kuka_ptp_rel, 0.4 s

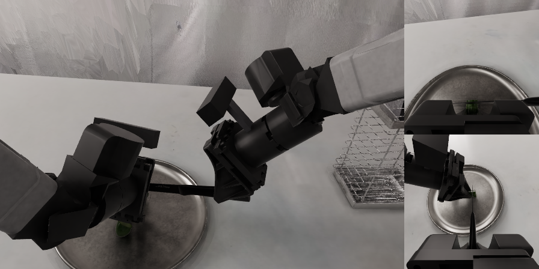R joints 28 110 65 -18 -30 -36, 325 -49 79, 11 63 -77, 96 -28 -9, 14. L joints -35 104 37 29 -17 -13, 347 98 18, 78 -20 -59, -25 -97 0, 20. Camera -9 16 464, 78 -5 -62, 0 -100 8

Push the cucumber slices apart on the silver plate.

R: PTP_REL {A1 0.05, A2 0.33, A3 -0.75, A4 1.03, A5 -0.01, A6 0.04}
R: GRIP(0.0)
L: GRIP(17.0)
